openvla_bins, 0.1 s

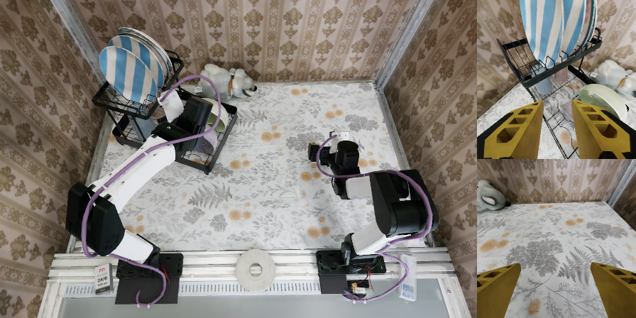R 319 -49 1020, 0 -55 83, 100 -1 -1, 97. L -206 -130 875, -49 -43 76, 84 -48 27, 38. Camera 948, -3 -50 -87

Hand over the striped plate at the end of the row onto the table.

128 128 128 128 128 128 254 128 121 126 132 119 131 78
